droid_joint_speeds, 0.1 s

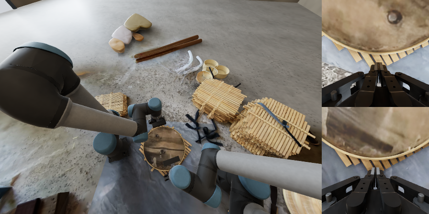R joints -163 -91 145 -143 -90 45, -58 -35 36, 0 0 -100, 52 -85 1, 1. L joints -189 -94 147 -143 -90 82, 247 151 35, 0 0 -100, -52 85 0, 1. Camera -58 41 792, 52 13 -84, 23 -97 -1

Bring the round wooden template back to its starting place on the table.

[-0.07, 0.03, -0.01, -0.02, 0.00, -0.07, 0.99, -0.10, 0.00, 0.02, -0.02, 0.00, -0.10, 1.00]
